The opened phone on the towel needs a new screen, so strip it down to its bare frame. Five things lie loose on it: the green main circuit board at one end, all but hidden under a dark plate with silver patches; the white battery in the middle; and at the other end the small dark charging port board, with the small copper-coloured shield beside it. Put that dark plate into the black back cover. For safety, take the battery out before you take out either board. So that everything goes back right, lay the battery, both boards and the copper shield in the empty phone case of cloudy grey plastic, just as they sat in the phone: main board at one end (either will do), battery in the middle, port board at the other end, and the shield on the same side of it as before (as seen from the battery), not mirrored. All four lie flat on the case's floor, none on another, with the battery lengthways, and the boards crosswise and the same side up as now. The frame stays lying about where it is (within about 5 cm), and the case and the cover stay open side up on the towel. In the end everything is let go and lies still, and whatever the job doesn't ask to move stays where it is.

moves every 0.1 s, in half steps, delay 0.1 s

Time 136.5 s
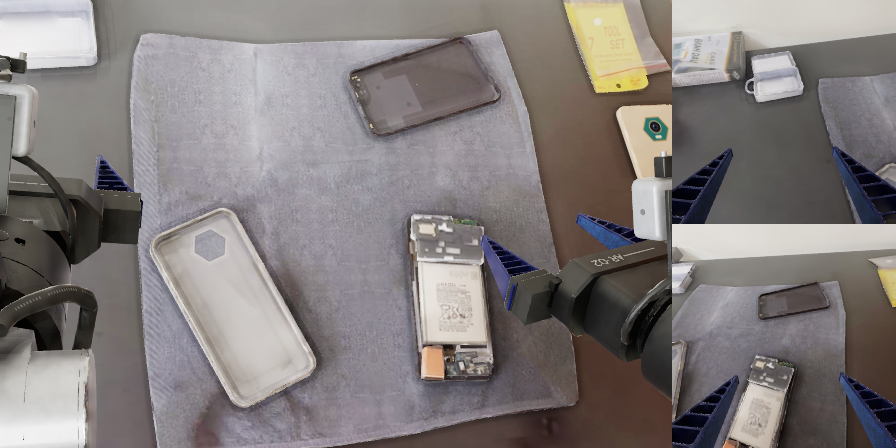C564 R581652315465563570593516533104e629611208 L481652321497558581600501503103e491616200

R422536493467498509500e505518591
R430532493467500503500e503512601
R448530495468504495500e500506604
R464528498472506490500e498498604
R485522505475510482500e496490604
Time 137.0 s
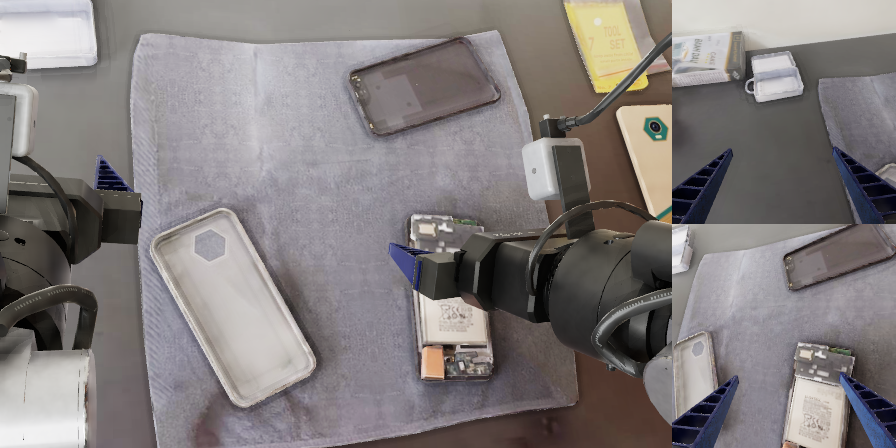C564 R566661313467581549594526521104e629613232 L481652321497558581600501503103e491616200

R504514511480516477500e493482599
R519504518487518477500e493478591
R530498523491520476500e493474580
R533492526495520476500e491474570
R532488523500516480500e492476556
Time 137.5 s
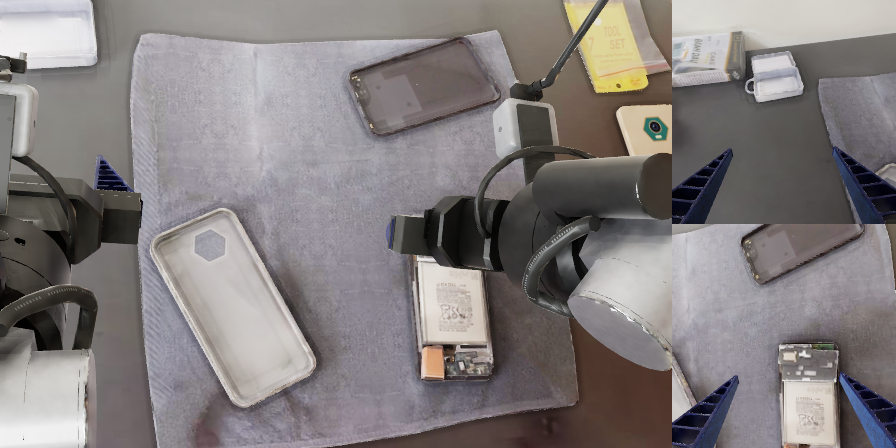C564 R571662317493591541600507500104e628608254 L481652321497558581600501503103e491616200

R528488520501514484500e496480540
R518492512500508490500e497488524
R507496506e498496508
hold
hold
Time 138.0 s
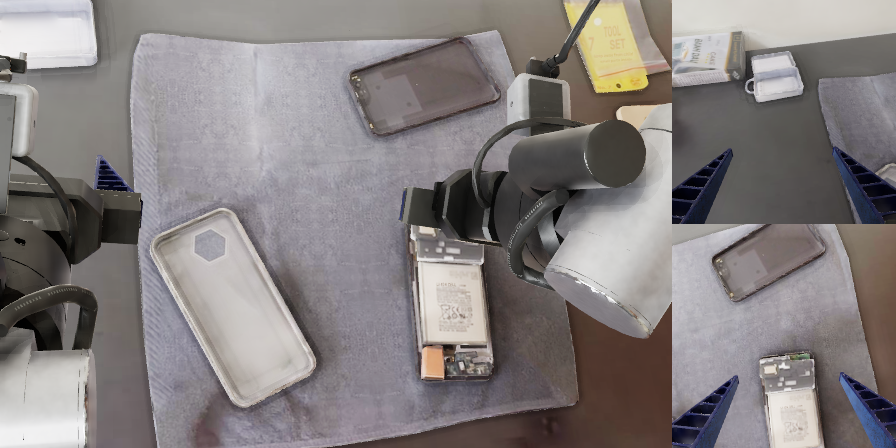C564 R575660320503591542600500494104e626605261 L481652321497558581600501503103e491616200

hold
hold
R498528498500500500478
R497556497500498500478
R500556492498498500489
R501540494
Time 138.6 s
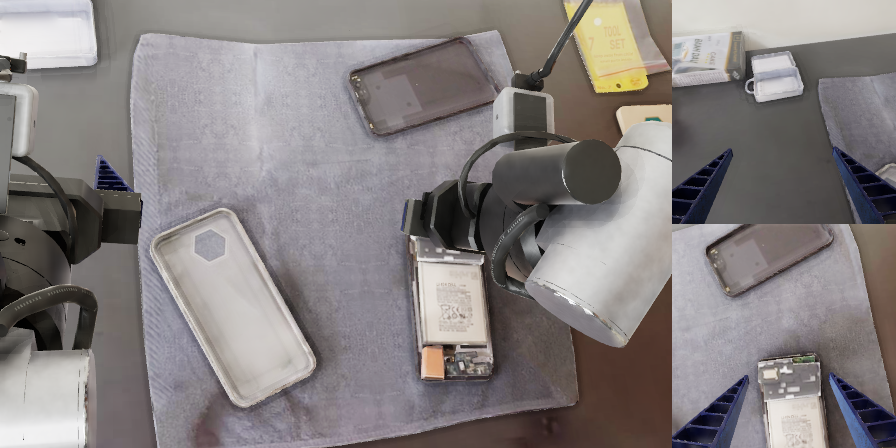C564 R574667320502591542600500495083e626606259 L481652321497558581600501503103e491616200

R500522498
R501512496
R498506498500500500480
R498504498500500500480
R498502498500500500490
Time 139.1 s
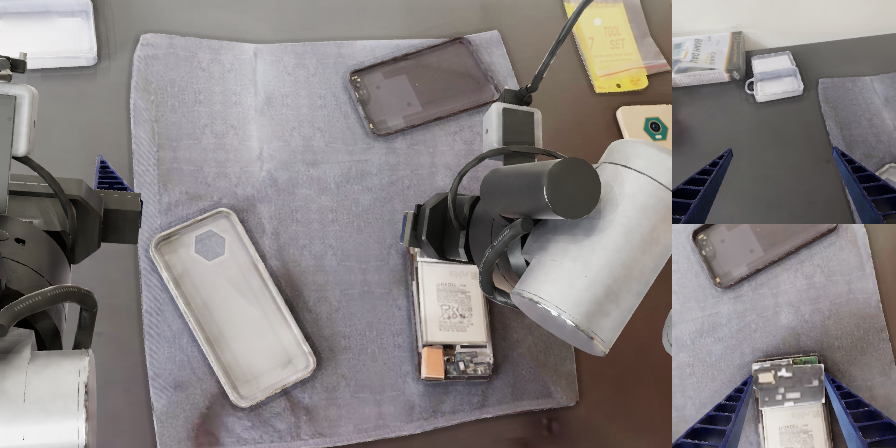C564 R574671320502591542600500495070e626607258 L481652321497558581600501503103e491616200

R500502498500500500493
R500502498500500500493
R500502498500500500493
R500486498
R498470498
R495468522502494500490
R495476544502488502490e507476536
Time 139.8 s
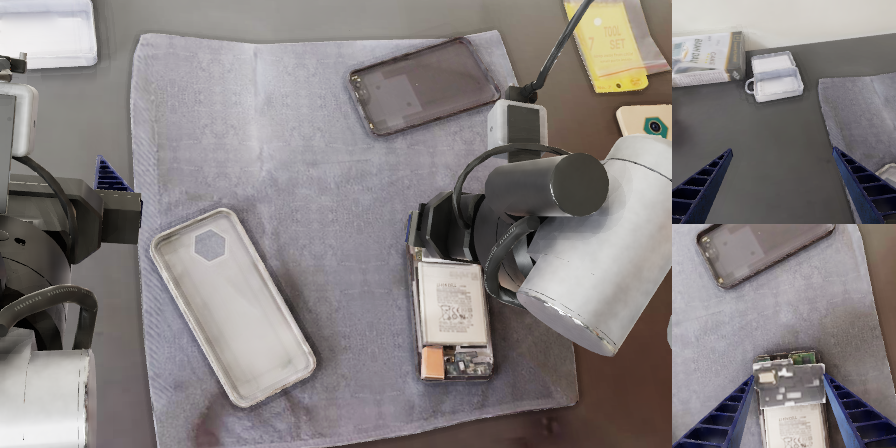C564 R574667320502591542600500497070e626605260 L481652321497558581600501503103e491616200

R497488561500488500490e503472544
R499494573500488498490
R499498563500490500490
R499498563502490500490
R497498569502490500490
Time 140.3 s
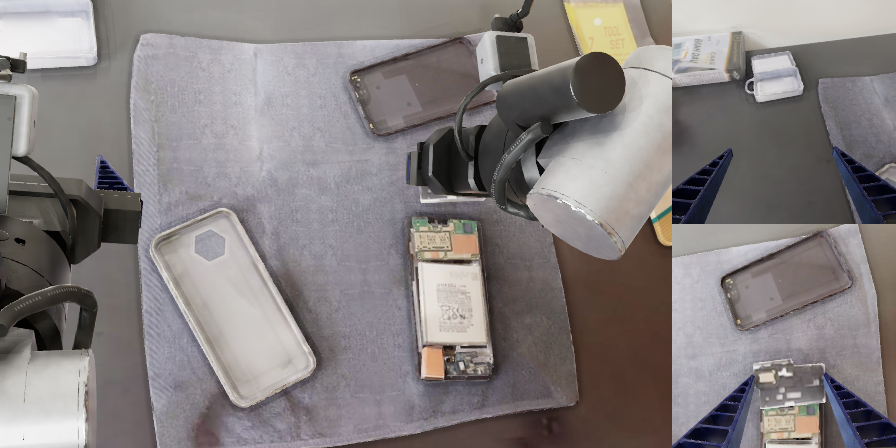C564 R573666336496591542600500509070e624600270 L481652321497558581600501503103e491616200

R499496563500492500490
R496500558500490500490
R496504558500490500490
R497502551500494500490
R498500538500496500490
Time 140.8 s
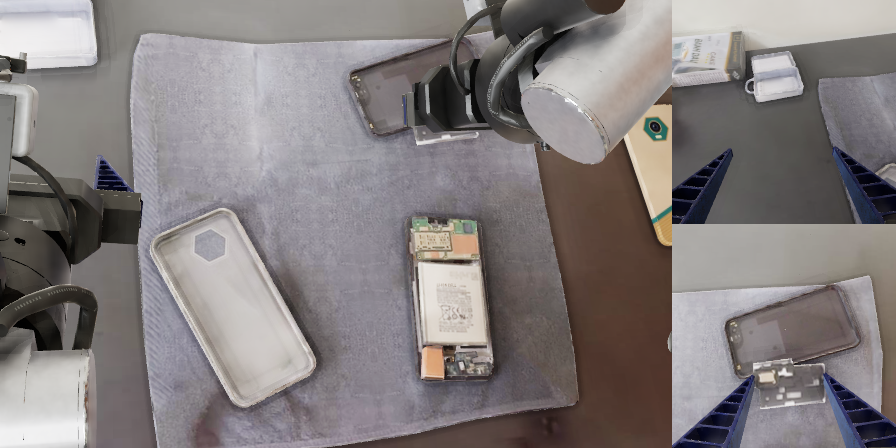C564 R572667351493591542598500518070e619594277 L481652321497558581600501503103e491616200

R498504530500494500490
R498506526500494502490
R497504522
R498502518500498500490
R497502514500496500490
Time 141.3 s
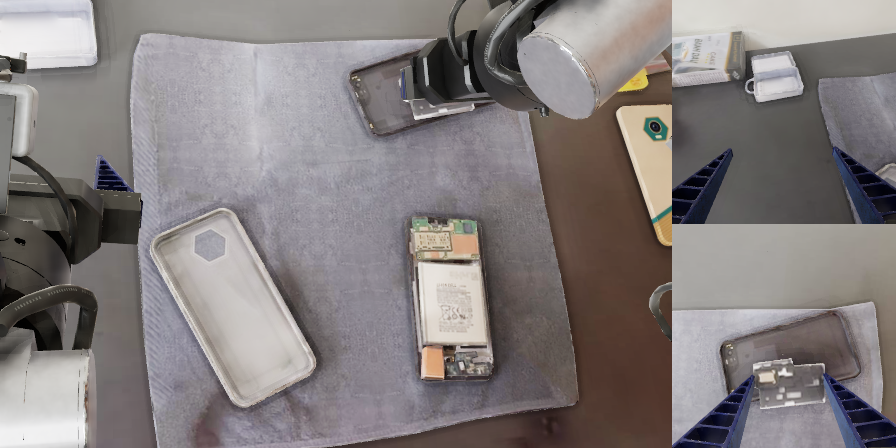C564 R572668357491591541597500522070e615591280 L481652321497558581600501503103e491616200

R497502514
R497502514500498500490
R497502514500496500490
R498502510
R497498505
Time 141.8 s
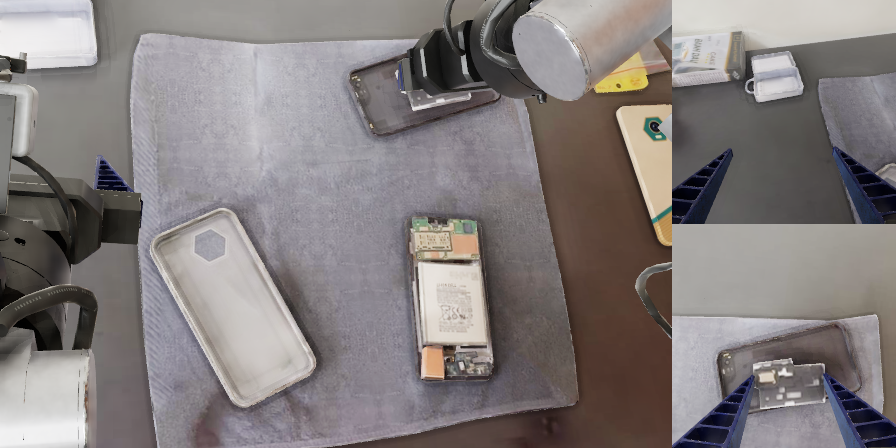C564 R572669360490591541597499525070e613589282 L481652321497558581600501503103e491616200

R497498503
R498498502
hold
R496498501
hold
hold
R498496502
R498496502
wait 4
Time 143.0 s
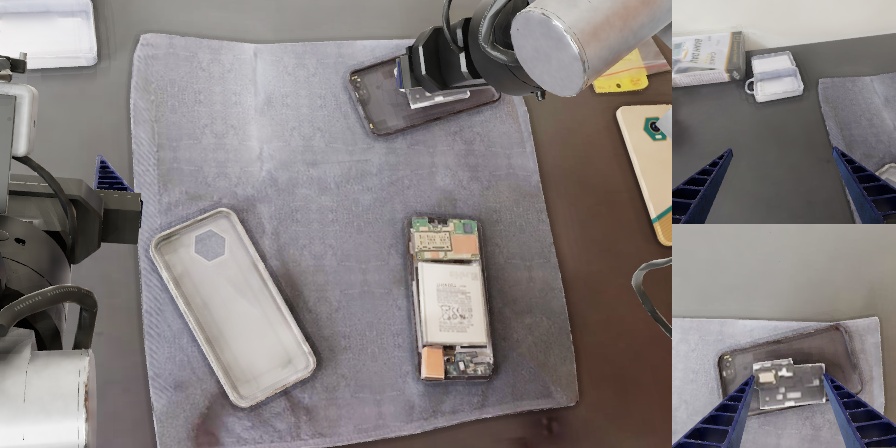C564 R571669360490591541597500525070e612589282 L481652321497558581600501503103e491616200

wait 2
R500512502
R499526506
R500524502
R502514498
R500506498500498500514
R498504498500498500510
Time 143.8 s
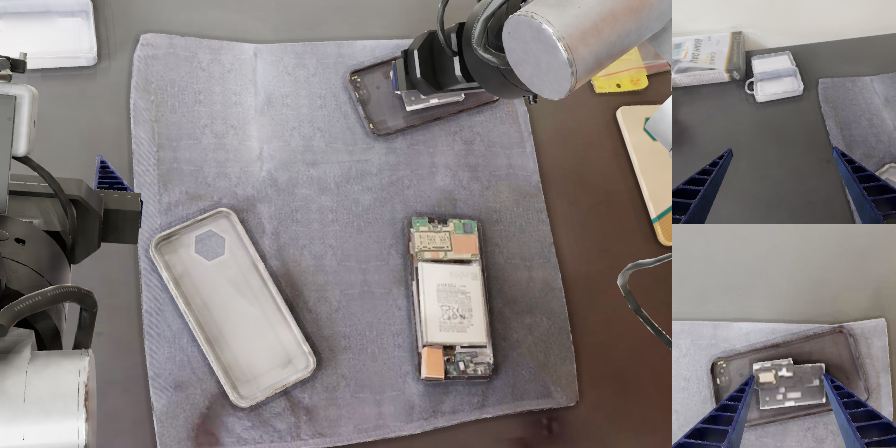C564 R571672361489591541597500525073e610589282 L481652321497558581600501503103e491616200

R500504498500500500505
hold
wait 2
R500488498
R500474500
R500466480500502500500
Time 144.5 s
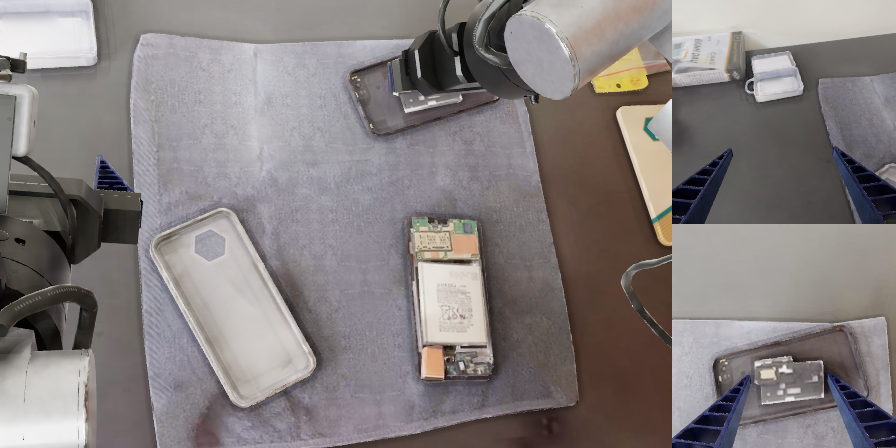C564 R571670361490591541597500525079e612590281 L481652321497558581600501503103e491616200

R501466455498506500500
R501480439498506500494
R500492433498506500494
R501502427498504500500
R501502429498504500500
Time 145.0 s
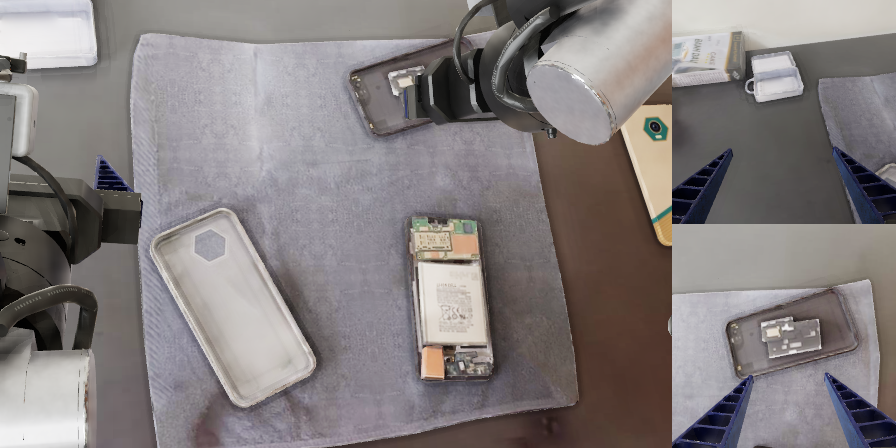C564 R572666346493592540598500518074e621595276 L481652321497558581600501503103e491616200

R503502427496506499500
R503500427498506500500
R503500427498504500500
R502502425496504499500
R503500429498506500500
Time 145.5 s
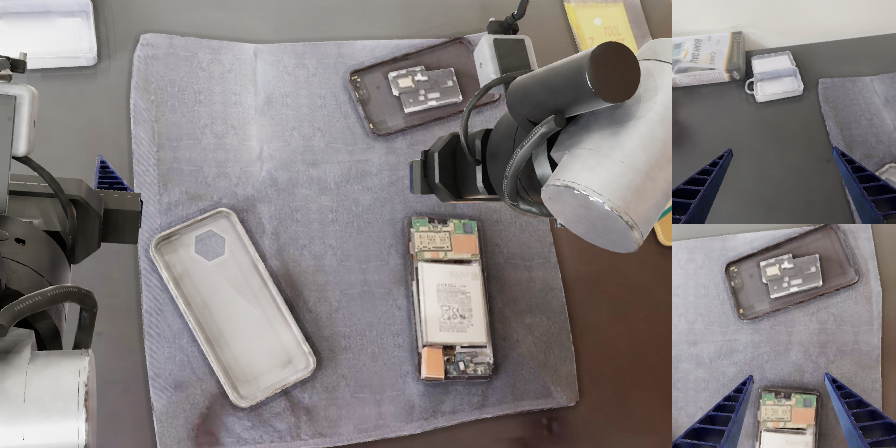C564 R573666327496593537599500511074e628600267 L481652321497558581600501503103e491616200

R503502427498506500500
R503506431496504499500
R502506441498504500500e518504483
R504504454e519500490
R502506464498502500500
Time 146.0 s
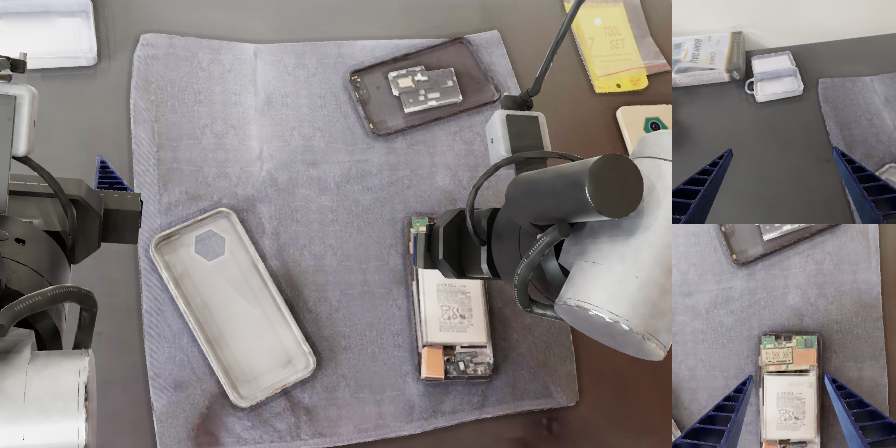C564 R574666311498593536600500506074e632603261 L481652321497558581600501503103e491616200

R500508469
R501508476498502500500
R501506478
R499504484
R499504485498502500500e507494506
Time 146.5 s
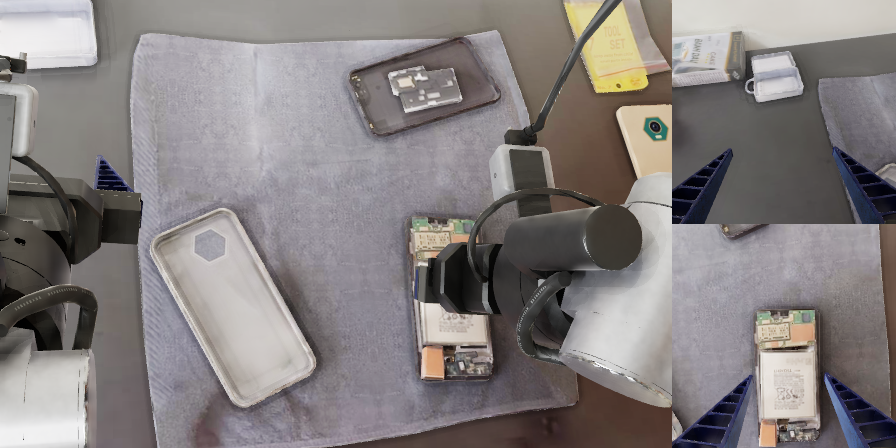C564 R575668306499594535600500504074e633604258 L481652321497558581600501503103e491616200

R499504485e507492508
R501504488
R499504487
R500502492500502500500
R501502496
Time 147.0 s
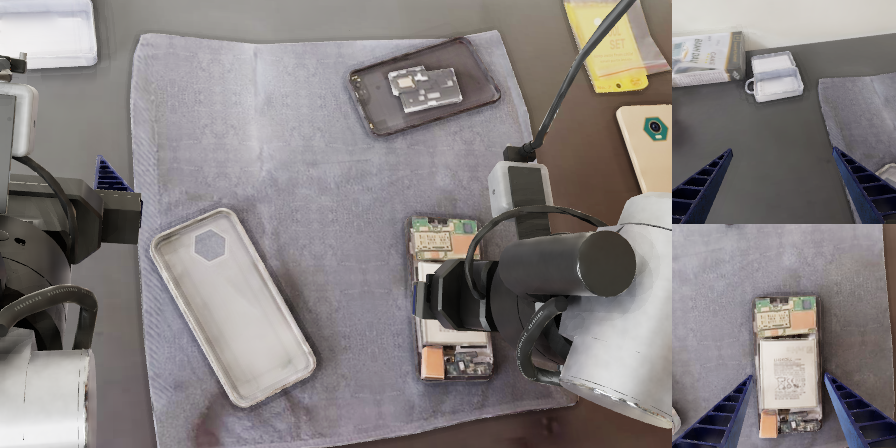C564 R575669303499594534600500502074e634604259 L481652321497558581600501503103e491616200

Re505494507
Re505494507
hold
hold
hold
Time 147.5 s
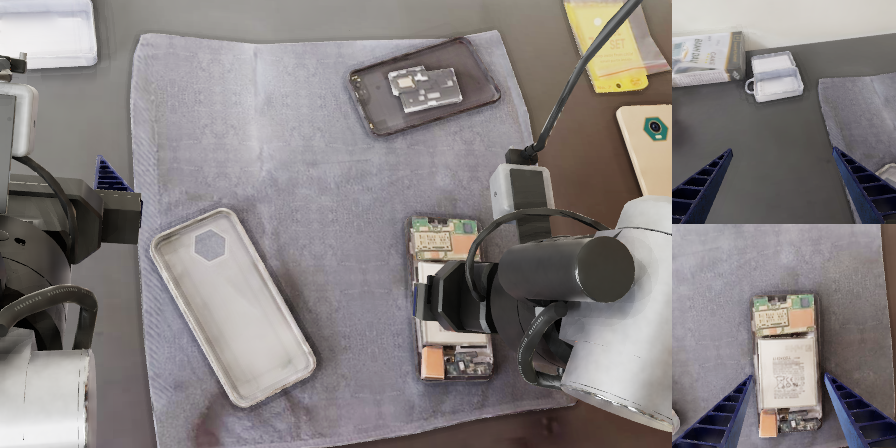C564 R575669303500594534600500501074e634603259 L481652321497558581600501503103e491616200

R498508498
R498516498
R500516498
R500512498
R500506498500500500479
R500504498498500500479
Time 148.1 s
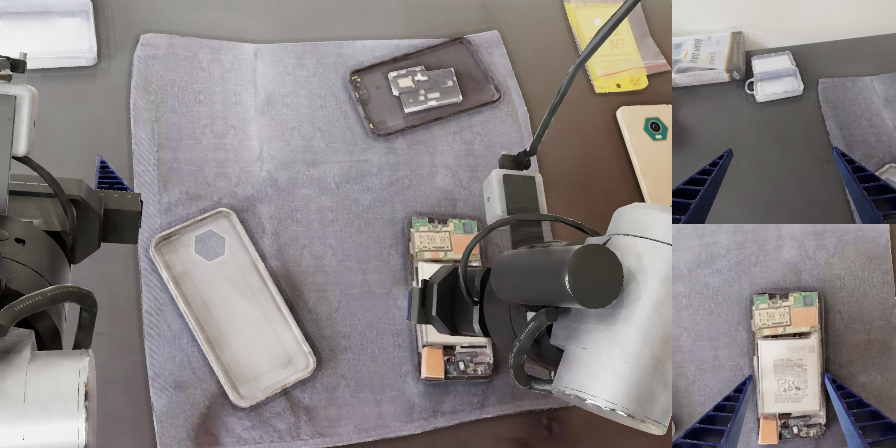C564 R575672303499594535600500502064e634604259 L481652321497558581600501503103e491616200

R500502500500500500489e503494507
R500500500500500500493
R502500498500500500493
R502502498500500500493
R500486498
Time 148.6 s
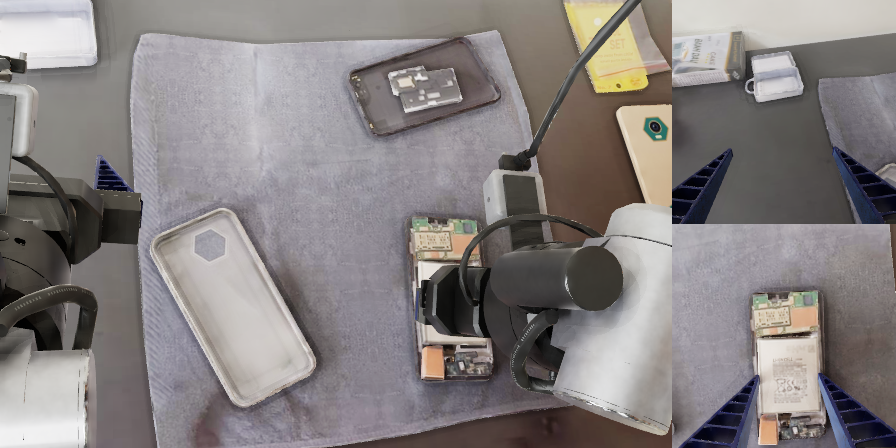C564 R575672303499594535600500502061e634603260 L481652321497558581600501503103e491616200

R500470498
R475466501500490500490
R451474500500482500490
R433486496500480500490
R432498494500480500490e456492533
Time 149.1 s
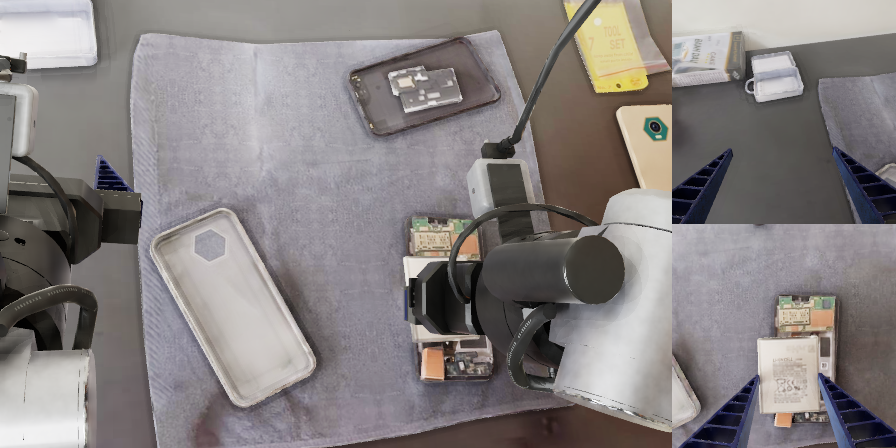C564 R566666302496594534599500512061e630602264 L481652321497558581600501503103e491616200

R430500493500480500490e456488535
R457500499500488498490
R456500497500488500490
R440502495500484500490
R426500492500482500490
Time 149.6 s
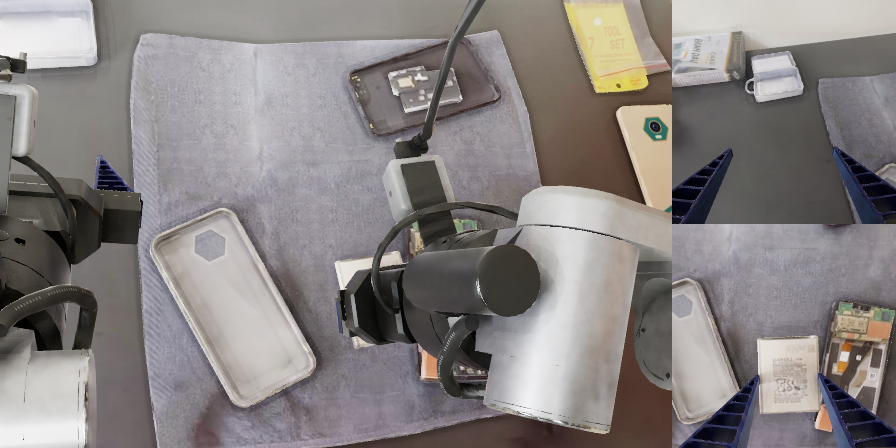C564 R551666300491594533596500526061e620601270 L481652321497558581600501503103e491616200

R456500497500490498490
R458502497500488500490e469484522
R446506496500484500490e460480526
R441504498500484500490
R454504496500488498490
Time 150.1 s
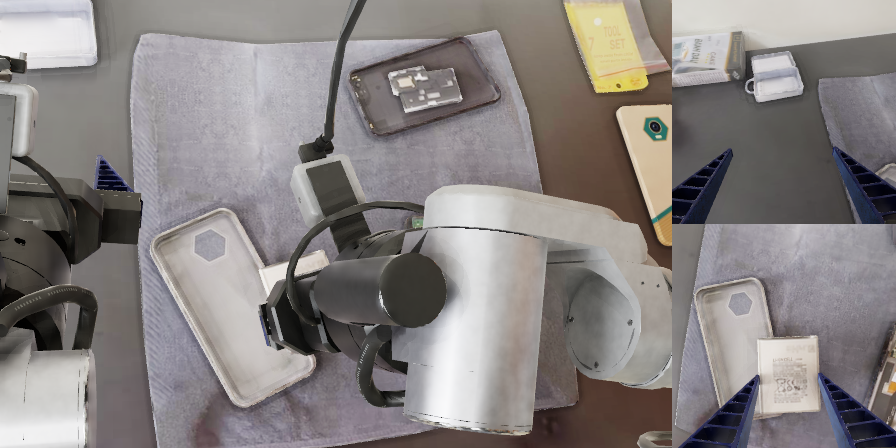C564 R536666299486594531592501539061e609598274 L481652321497558581600501503103e491616200

R464506498500490498490
R470508498500490500490
R478508499500492500490e484484515
R482506498500494500490e486482515
R489504504502494498490
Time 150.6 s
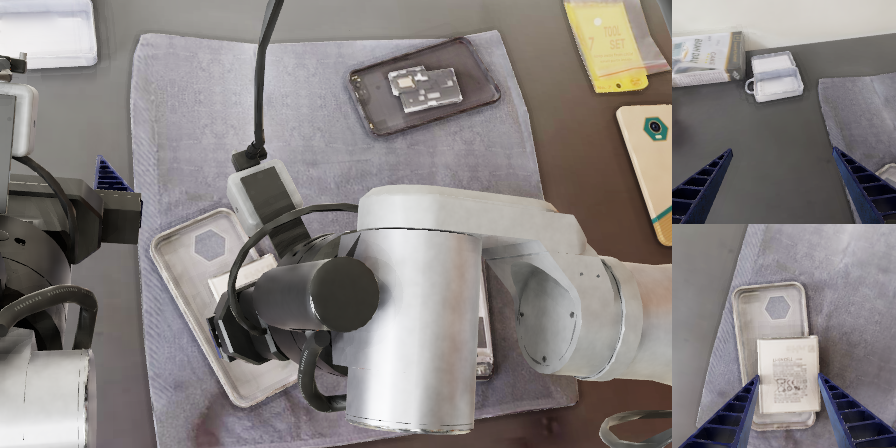C564 R529668298484594530589501546061e602596275 L481652321497558581600501503103e491616200

R488504499
R486504497500496500490
R488504497500494500490
R490504498e491486512
R490502500500496500490e491484514
